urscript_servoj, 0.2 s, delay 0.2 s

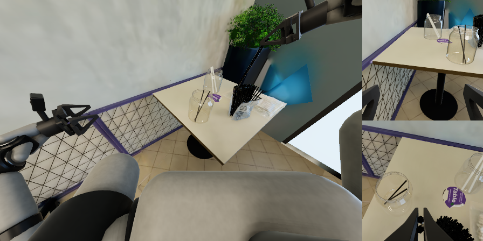R joints -38 61 19 -119 40 70 -64, 546 -252 431, 58 60 -55, 75 -66 7, 5. L joints 33 38 76 -121 55 30 -82, 372 425 231, 75 -66 -6, -66 -75 1, 89. Torso joints 520. Base. Camera 65 58 498, 70 1 -72, 1 -100 0
servoj([-0.6586, 1.0641, 0.3296, -2.0836, 0.6989, 1.2259, -1.1127]) # right
rq_move(241) # right
servoj([0.5824, 0.6619, 1.3350, -2.1124, 0.9515, 0.5312, -1.4234]) # left
rq_move(3) # left
set_torso([0.520])
set_base([0.000, 0.000, 0.0000])

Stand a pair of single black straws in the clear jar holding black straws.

servoj([-0.7363, 0.9811, 0.2153, -2.1232, 0.7224, 1.2662, -1.0165]) # right
rq_move(246) # right
set_base([0.000, 0.000, -0.0003])
